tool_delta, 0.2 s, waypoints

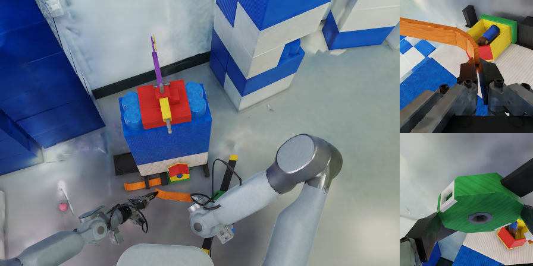R 97 1273 274, 19 91 36, -80 36 -48, 82. L -145 1380 335, 65 51 56, -70 70 17, 5. Camera 1570, 2 92 40, 100 -2 0

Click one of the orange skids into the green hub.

R501501500500500500488 L503478514502503503495
